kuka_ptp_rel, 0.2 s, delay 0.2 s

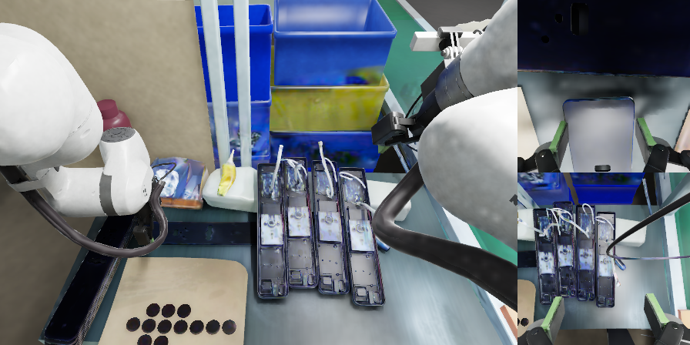R joints 5 -63 8 -159 2 126 12, 351 -239 413, 50 -1 -86, 0 -100 1, 86. L joints -15 20 11 -142 -9 162 -83, 471 292 8, 0 1 -100, 100 -2 0, 72. Camera -51 4 757, 71 0 -71, 0 -100 0

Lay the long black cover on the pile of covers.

L: PTP_REL {A1 -1.25, A2 -1.24, A3 0.24, A4 -0.83, A5 0.68, A6 -0.38, A7 -1.55}
L: GRIP(85.6)
